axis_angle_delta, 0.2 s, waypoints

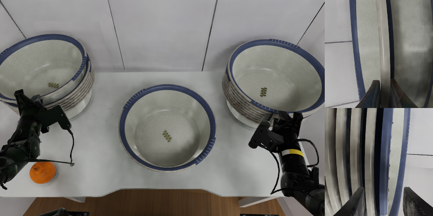R 314 -363 226, 94 -21 -27, 26 -6 96, 30. L 357 423 245, 89 33 -31, -29 -11 -95, 7. Camera -5 -2 804, 51 2 -86, 2 -100 -1

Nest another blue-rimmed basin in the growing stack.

right position: 0.0 0.0 0.0; rotation: 0.66 0.55 0.51 0.1; gripper: 3.0
left position: 0.0 0.0 7.4; rotation: 0.50 -0.85 0.19 2.3; gripper: 0.0
